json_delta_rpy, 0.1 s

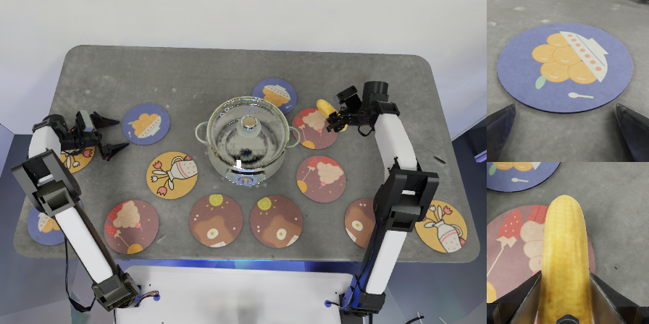R 551 -275 69, 44 32 -84, 56 -83 -2, 37. L 488 418 8, 45 -77 -46, -86 -50 0, 88. Camera 10 30 944, 39 -2 -92, 3 -100 3

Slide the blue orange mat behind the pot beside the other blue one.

{"right": {"position": {"x": -2.5, "y": 6.0, "z": -6.7}, "rotation": {"roll": 0.0, "pitch": -0.2, "yaw": 1.7}, "grip": 0.34}, "left": {"position": {"x": 0.2, "y": 0.5, "z": -3.1}, "rotation": {"roll": 0.1, "pitch": 0.3, "yaw": -0.1}}}
